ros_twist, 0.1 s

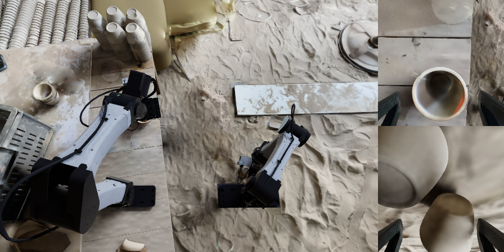R 137 -385 50, -17 -25 -95, 93 -36 -7, 83. L 285 161 560, 32 7 -94, 18 -98 -1, 87. Camera -4 -2 1294, 30 0 -95, -1 -100 0

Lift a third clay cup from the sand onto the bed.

right_twist: {linear: {x: -0.004, y: -0.006, z: -0.030}, angular: {x: -0.01, y: -0.01, z: 0.03}}
right_gripper: {position: 0.081}
left_twist: {linear: {x: 0.001, y: 0.002, z: -0.020}, angular: {x: 0.00, y: 0.00, z: 0.00}}
left_gripper: {position: 0.087}
